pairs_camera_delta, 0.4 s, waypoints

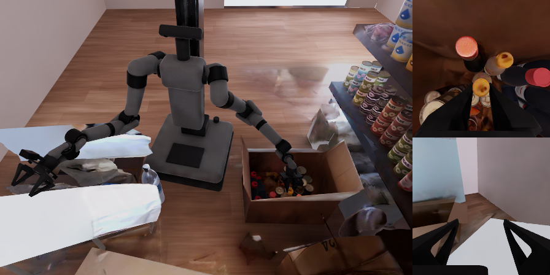R -638 177 855, -45 72 -52, -89 -34 31, 89. L 449 280 1306, 4 96 26, -100 6 -4, 31. Base. Camera 1347, 0 -68 -74

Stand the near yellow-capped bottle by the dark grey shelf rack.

R: position x=+0 y=+0 z=+0 rotation rx=+0.1 ry=+0.1 rz=+0.0 | L: position x=-6 y=-14 z=-9 rotation rx=+0.8 ry=-0.5 rz=+0.1 grip=-31 | base forward=+0 left=+0 turn_left=+0.0
